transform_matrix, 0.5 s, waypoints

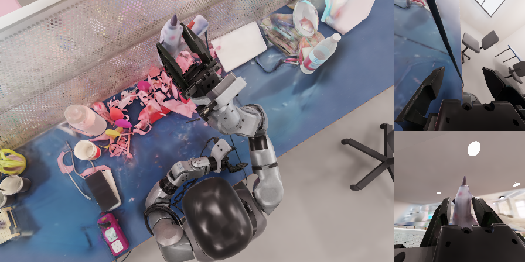R 312 -48 656, 65 22 73, 33 -95 0, 37. L 127 -160 135, -20 -91 -36, -86 -1 50, 72. Camera 116 16 952, 20 -10 -98, -47 -88 0
right matrix: -0.690 0.326 0.646 0.312 -0.238 -0.945 0.224 -0.048 0.683 0.001 0.730 0.656; gripper: 0.037
left matrix: 0.464 -0.864 -0.196 0.127 -0.409 -0.012 -0.913 -0.160 0.786 0.503 -0.359 0.135; gripper: 0.072

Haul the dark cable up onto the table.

right matrix: -0.687 0.326 0.650 0.312 -0.235 -0.945 0.226 -0.048 0.688 0.002 0.726 0.655; gripper: 0.000
left matrix: 0.462 -0.868 -0.183 0.120 -0.418 -0.031 -0.908 -0.190 0.782 0.496 -0.377 0.113; gripper: 0.029
